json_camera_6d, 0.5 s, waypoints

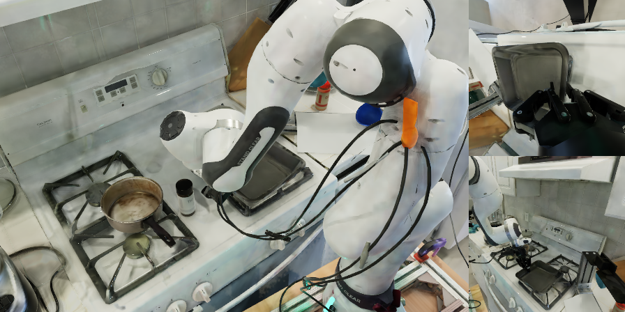R -2 86 1128, 36 43 82, -65 75 -11, 32. Camera 884, 0 -73 -68
{"arm": {"position": [-0.002, 0.086, 1.128], "rotation": [0.663, 0.500, -0.557, -0.654, 0.749, -0.107], "gripper": 0.032}}

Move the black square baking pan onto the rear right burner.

{"arm": {"position": [-0.002, 0.086, 1.129], "rotation": [0.666, 0.511, -0.542, -0.665, 0.737, -0.121], "gripper": 0.000}}
